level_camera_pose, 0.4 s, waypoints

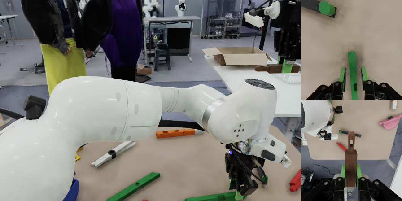R 354 187 578, 1 100 1, 1 -1 100, 21. L 241 534 479, 0 100 0, 14 0 -99, 32. Camera 567, -1 44 90, 100 2 0
R588547394501600501501499600021 L560633370500600500514500401032

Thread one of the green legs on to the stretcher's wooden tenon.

R588547394501600501501499600000 L560638370500600500514500401032
